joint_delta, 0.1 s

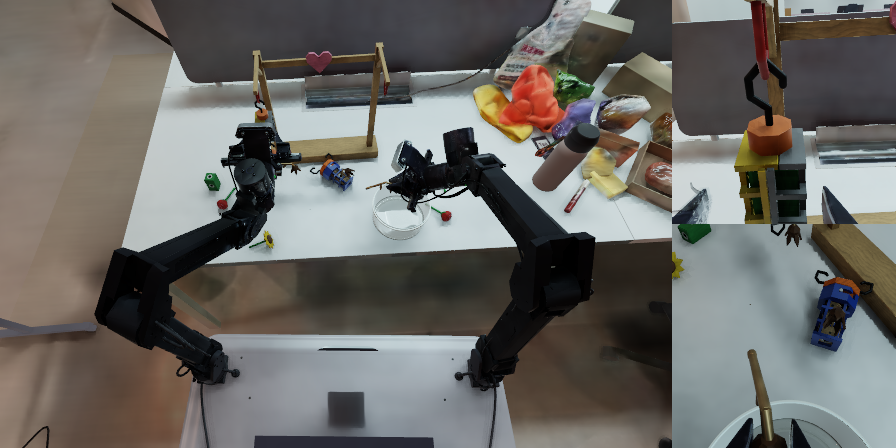R joints 9 99 79 -35 -44 -44, 403 -112 164, 27 75 -61, 93 -36 -4, 17. L joints -24 90 52 41 -28 3, 471 194 267, 100 9 0, 9 -100 -2, 54. Camera -95 13 865, 48 2 -87, 1 -100 -1

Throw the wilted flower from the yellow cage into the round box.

R477507482460537452483 L500500500500500500501
